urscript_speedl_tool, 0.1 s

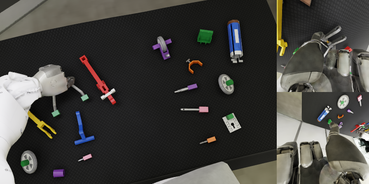R 476 628 355, -6 96 26, -10 26 -96, 94, tips -57 -45 198, -59 -158 197, -20 -77 100, 0 -78 94, 18 -84 82. L -286 898 273, -22 89 39, 85 -2 53, 56, tips -49 65 197, -50 135 198, -22 77 101, -3 78 96, 16 84 85. Camera 940, 0 97 26, 100 0 0

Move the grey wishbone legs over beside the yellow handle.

speedl(in_tool([0.000, 0.000, 0.000, 0.00, 0.00, 0.00]), a=5) # right
rq_move(0) # right
set_thumb([0.000, 0.000, 0.000]) # right
set_index([0.000, 0.000, 0.000]) # right
set_middle([0.000, 0.000, 0.000]) # right
set_ring([0.000, 0.000, 0.000]) # right
set_little([0.000, 0.000, 0.000]) # right
speedl(in_tool([-0.005, -0.007, 0.037, 0.00, 0.00, 0.00]), a=5) # left
rq_move(220) # left
set_thumb([0.000, 0.000, 0.000]) # left
set_index([0.000, 0.000, 0.000]) # left
set_middle([0.000, 0.000, 0.000]) # left
set_ring([0.000, 0.000, 0.000]) # left
set_little([0.000, 0.000, 0.000]) # left
